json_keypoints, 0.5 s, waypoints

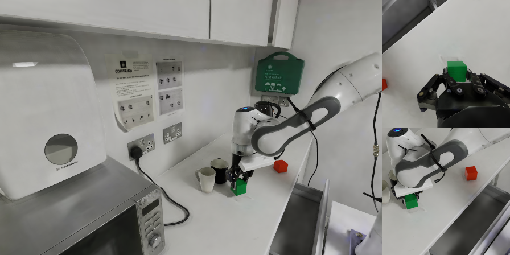R 501 147 65, -1 0 -100, 49 87 0, 50. Camera 238 785 585, 60 -72 -35, -77 -63 -1
{"arm": {"points": [502.0, 146.9, 184.9, 484.1, 115.9, 65.0, 518.7, 177.3, 64.7]}}

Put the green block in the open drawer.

{"arm": {"points": [384.6, 4.3, 213.1, 381.0, -10.4, 93.1, 388.6, 18.9, 93.1]}}
